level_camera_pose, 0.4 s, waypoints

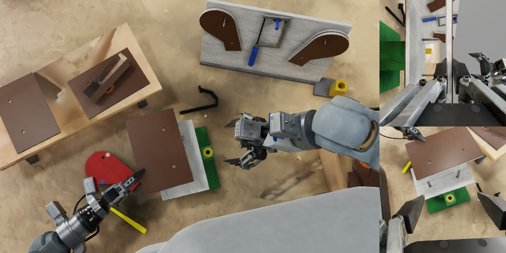R 85 910 172, -62 79 4, 6 0 100, 80. L -121 1002 117, 75 0 66, 1 -100 0, 8. Camera 1191, 0 97 23, 100 0 0
R521727293438579504506500600080 L470750279575500566501400500008

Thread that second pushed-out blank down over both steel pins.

L478751277577500563500400500000
